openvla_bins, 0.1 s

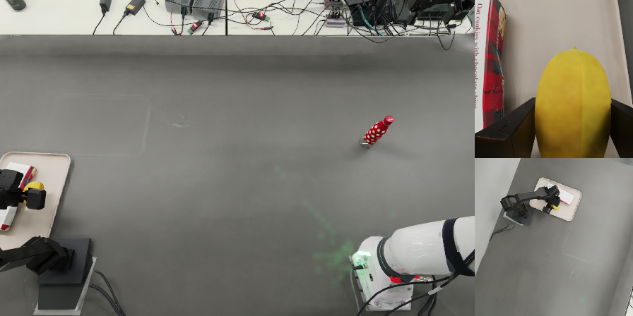R -700 118 985, 3 -3 100, 99 14 -2, 42. Camera 1032, 1 -40 -92

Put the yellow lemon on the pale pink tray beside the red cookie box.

128 129 131 128 128 128 110
